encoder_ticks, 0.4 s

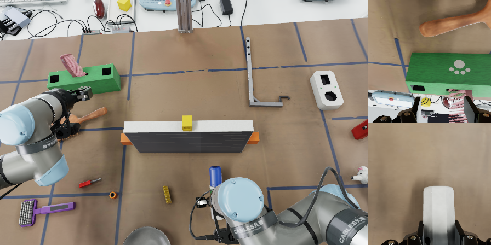R joints 117 -91 140 -146 -89 -155, 275 -75 61, 9 7 -99, -5 100 6, 39. L joints -74 -104 -130 7 78 186, 618 354 167, 70 -1 -72, -6 100 -7, 57. Camera 203 -18 813, 41 4 -91, -2 -100 -6
3384,1015,3638,390,1030,282,39,1203,868,573,2130,2939,4160,57

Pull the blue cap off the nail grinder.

3542,1103,3672,48,916,-257,0,1247,1128,465,1751,2757,4209,57
